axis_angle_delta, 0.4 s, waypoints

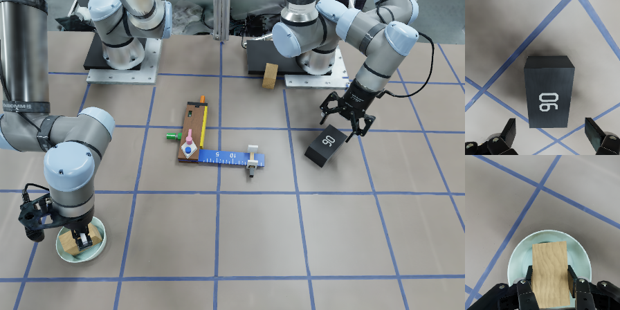R 697 -348 65, 16 -28 -95, -86 -51 0, 45. L 395 345 101, 25 -24 -94, 69 72 0, 88. Camera 891 -2 803, -51 5 -86, 1 100 5

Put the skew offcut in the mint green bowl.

right position: 0.0 0.0 -0.6; rotation: 0.10 0.14 -0.99 0.1; gripper: 0.5
left position: 0.0 0.0 0.0; rotation: 0.22 -0.07 -0.97 0.1
